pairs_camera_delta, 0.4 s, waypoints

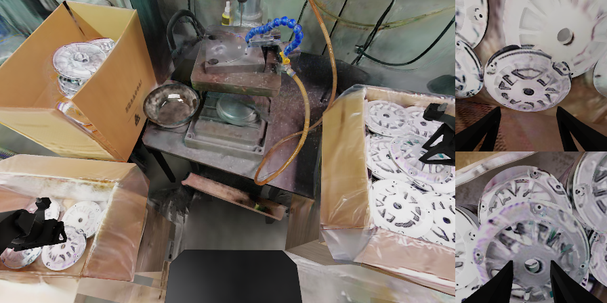R 484 6 492, -18 39 90, 58 -70 42, 40. L -553 284 640, -3 62 78, 98 -13 14, 63. Base. Camera 668, 0 -51 -86

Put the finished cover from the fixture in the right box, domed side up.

R: position x=+1 y=+0 z=+1 rotation rx=+0.3 ry=+0.2 rz=-0.2 grip=-40 | L: position x=-1 y=+0 z=+0 grip=+1 | base forward=+0 left=+0 turn_left=+0.0
